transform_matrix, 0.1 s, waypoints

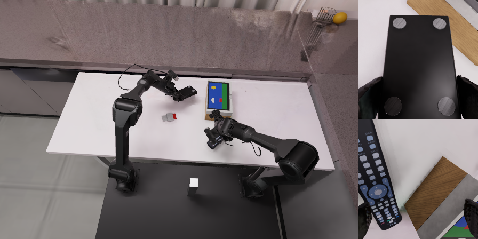R 261 -138 101, 48 2 -88, 73 55 41, 99. L 453 66 84, 13 -67 -73, -79 -51 32, 76. Camera -181 37 947, 48 2 -88, 5 -100 0
right matrix: -0.494 0.726 0.479 0.261 0.832 0.555 0.017 -0.138 -0.253 0.407 -0.878 0.101; gripper: 0.099
left matrix: 0.593 -0.794 0.134 0.453 -0.537 -0.515 -0.668 0.066 0.599 0.324 -0.732 0.084; gripper: 0.076

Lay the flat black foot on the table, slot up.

right matrix: -0.446 0.655 0.610 0.275 0.882 0.208 0.422 -0.092 0.150 0.726 -0.671 0.135; gripper: 0.100
left matrix: 0.912 -0.379 0.158 0.403 -0.153 -0.672 -0.725 0.052 0.381 0.637 -0.671 0.137; gripper: 0.035
